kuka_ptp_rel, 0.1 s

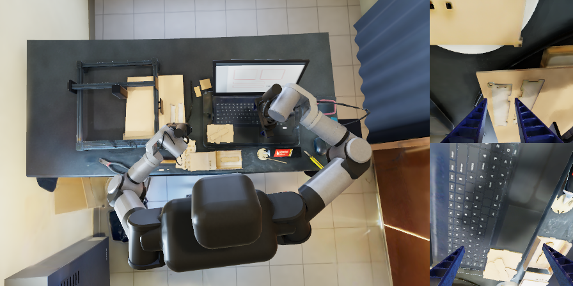R joints -56 -72 44 -109 -88 86 40, 344 -229 142, -1 9 -100, -99 -15 0, 102. L joints -31 32 -35 -113 24 91 -135, 394 128 33, 33 -4 -94, 12 99 0, 38. Camera 175 -14 1234, 9 -1 -100, -13 -99 0

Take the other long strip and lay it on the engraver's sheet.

R: GRIP(103.2)
L: PTP_REL {A1 -1.21, A2 0.35, A3 1.21, A4 -1.96, A5 1.61, A6 3.02, A7 -0.43}
L: GRIP(37.6)
